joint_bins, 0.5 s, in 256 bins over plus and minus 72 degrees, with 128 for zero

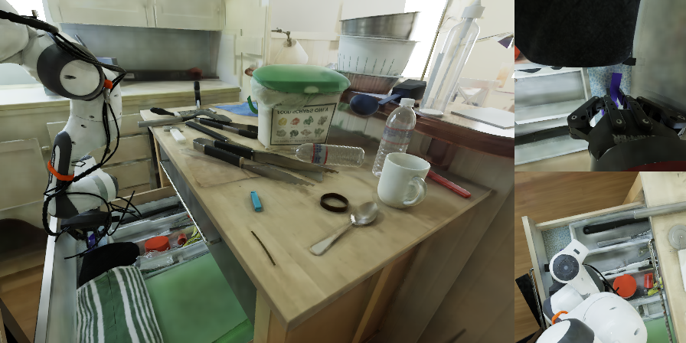R joints 3 71 16 -115 -91 169 31, 306 249 -382, -11 6 -99, -92 36 13, 23. Camera 197 -636 312, 66 59 -48, 68 -73 4

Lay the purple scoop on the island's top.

113 103 141 108 153 120 103 1
